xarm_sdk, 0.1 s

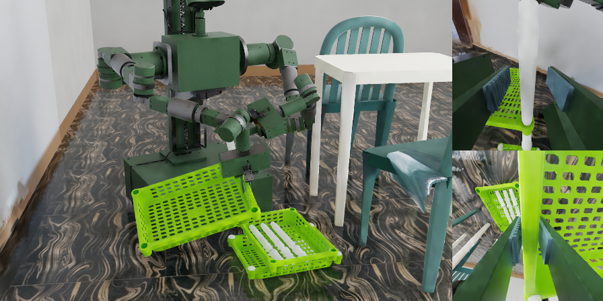R 577 -117 422, -27 24 -93, -29 -94 -16, 19. L 503 -123 589, -20 -93 -31, -95 10 30, 50. Camera 1907 -905 1111, -83 44 -34, 47 88 0
right.set_servo_cartesian([577.3, -117.4, 422.0, -170.2, 19.2, -13.8])
right.set_gripper_position(190)
left.set_servo_cartesian([503.4, -122.6, 589.4, 136.8, -64.4, -56.0])
left.set_gripper_position(496)

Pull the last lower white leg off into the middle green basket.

right.set_servo_cartesian([577.6, -118.1, 424.0, -170.0, 19.1, -13.6])
right.set_gripper_position(0)
left.set_servo_cartesian([503.4, -136.0, 594.0, 136.1, -64.8, -54.8])
left.set_gripper_position(449)
